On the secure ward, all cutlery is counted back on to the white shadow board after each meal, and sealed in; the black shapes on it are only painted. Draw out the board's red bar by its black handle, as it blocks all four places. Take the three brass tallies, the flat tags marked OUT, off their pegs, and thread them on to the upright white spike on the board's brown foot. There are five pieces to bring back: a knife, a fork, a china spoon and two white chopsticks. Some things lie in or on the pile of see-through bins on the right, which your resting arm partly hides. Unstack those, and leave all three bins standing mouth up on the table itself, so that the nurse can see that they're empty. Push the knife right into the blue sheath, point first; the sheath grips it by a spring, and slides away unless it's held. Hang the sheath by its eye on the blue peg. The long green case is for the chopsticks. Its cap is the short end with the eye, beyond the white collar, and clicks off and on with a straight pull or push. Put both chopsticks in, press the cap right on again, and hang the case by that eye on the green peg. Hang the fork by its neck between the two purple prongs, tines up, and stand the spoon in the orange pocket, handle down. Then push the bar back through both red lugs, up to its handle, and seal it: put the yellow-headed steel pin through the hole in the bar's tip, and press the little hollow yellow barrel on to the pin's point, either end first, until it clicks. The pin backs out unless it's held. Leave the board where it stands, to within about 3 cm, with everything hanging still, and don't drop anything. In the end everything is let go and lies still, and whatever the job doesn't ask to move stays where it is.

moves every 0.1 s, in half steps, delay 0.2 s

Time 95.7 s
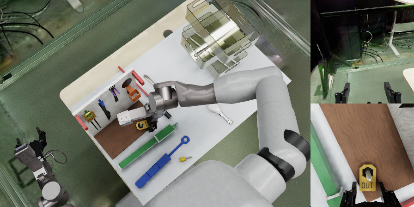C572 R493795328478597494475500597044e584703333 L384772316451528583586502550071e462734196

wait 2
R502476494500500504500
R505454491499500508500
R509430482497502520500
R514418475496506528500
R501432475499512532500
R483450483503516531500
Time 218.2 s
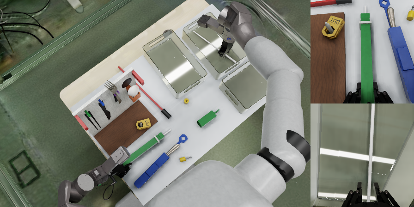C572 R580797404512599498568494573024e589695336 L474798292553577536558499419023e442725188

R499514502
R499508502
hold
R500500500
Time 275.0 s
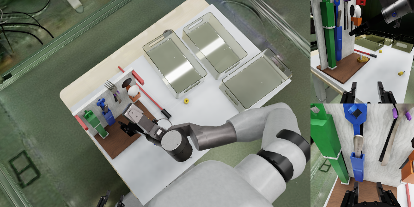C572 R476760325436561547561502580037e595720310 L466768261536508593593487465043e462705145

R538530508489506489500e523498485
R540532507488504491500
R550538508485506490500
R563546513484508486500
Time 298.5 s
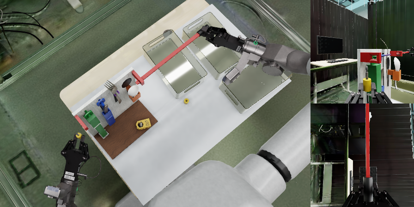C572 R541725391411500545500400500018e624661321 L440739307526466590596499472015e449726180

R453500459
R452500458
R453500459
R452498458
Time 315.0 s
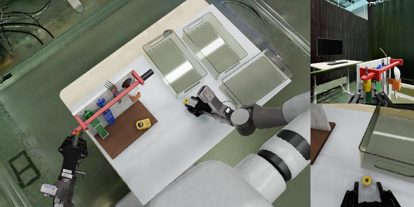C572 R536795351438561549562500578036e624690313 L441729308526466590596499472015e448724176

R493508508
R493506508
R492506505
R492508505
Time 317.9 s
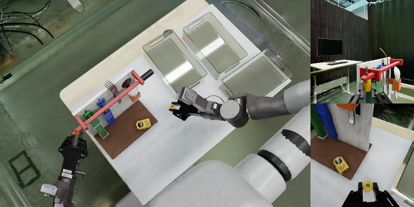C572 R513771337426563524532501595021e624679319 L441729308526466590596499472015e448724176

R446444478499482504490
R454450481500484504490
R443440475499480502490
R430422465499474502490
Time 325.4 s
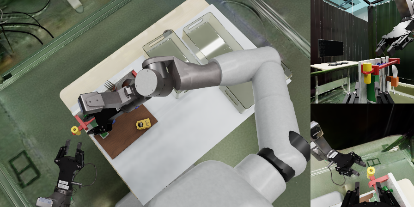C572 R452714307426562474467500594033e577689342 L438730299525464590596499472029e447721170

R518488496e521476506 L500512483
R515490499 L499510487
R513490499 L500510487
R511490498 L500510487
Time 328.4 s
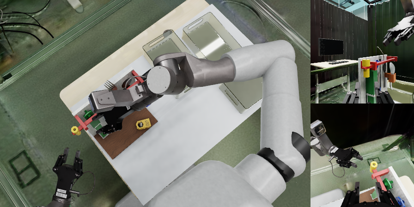C572 R458709306426562474467500594033e583684342 L437732293526465590596499472029e447718167

hold
hold
hold
hold
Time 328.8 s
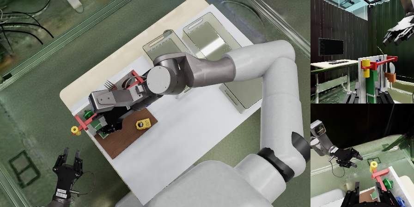C572 R458709306426562474467500594033e583684342 L437732293526465590596499472029e447718167

done
